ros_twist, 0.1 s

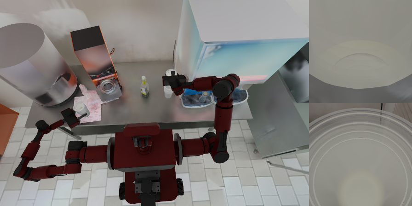R 556 -218 331, 85 1 -53, 2 -100 0, 83. L 408 519 100, 57 -80 -17, -81 -58 0, 71. Camera -167 -42 1278, 46 -3 -89, -7 -100 0

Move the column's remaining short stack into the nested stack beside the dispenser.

right_twist: {linear: {x: 0.000, y: 0.000, z: 0.000}, angular: {x: 0.00, y: 0.00, z: 0.00}}
right_gripper: {position: 0.072}
left_twist: {linear: {x: 0.041, y: 0.129, z: 0.018}, angular: {x: -0.01, y: -0.04, z: 0.27}}
left_gripper: {position: 0.064}
